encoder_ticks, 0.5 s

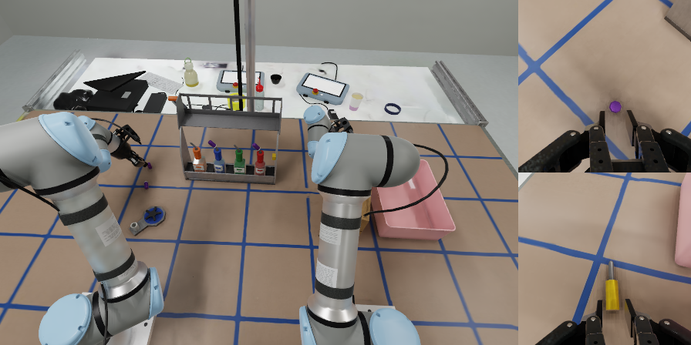R joints 88 -46 84 -142 -124 67, 749 -413 44, 17 -55 -82, -96 -29 0, 28. L joints -62 -117 -108 -36 67 71, 643 452 53, 30 -29 -91, -70 -71 0, 28. Camera -110 -63 949, 63 1 -78, 4 -100 1
3054,1519,3007,428,638,2815,28,1345,714,816,1642,2805,2852,28

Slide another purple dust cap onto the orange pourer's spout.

3054,1519,3007,428,638,2815,28,1342,716,817,1639,2806,2851,28
